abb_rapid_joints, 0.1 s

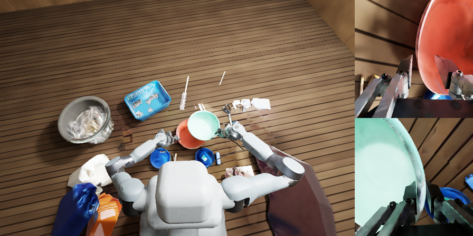R joints -20 20 -41 98 151 -16 43, 438 -303 229, 24 26 -94, -63 -69 -35, 15. L joints 32 -57 38 -83 -130 13 -40, 431 10 106, 21 -44 -87, 41 -77 49, 35. Camera 30 13 1517, 40 0 -92, -3 -100 -1
T_ROB_R: MoveAbsJ [-20.5,20.3,-40.8,97.7,151.5,-16.2,42.9], vmax, fine, tool0;
T_ROB_R: g_MoveTo 15.3;
T_ROB_L: MoveAbsJ [31.7,-56.8,38.5,-82.8,-129.6,13.2,-40.5], vmax, fine, tool0;
T_ROB_L: g_MoveTo 35.4;

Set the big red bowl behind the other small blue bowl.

T_ROB_R: g_MoveTo 0.0;
T_ROB_L: MoveAbsJ [32.9,-59.7,37.5,-78.4,-127.4,14.6,-39.1], vmax, fine, tool0;
T_ROB_L: g_MoveTo 33.9;
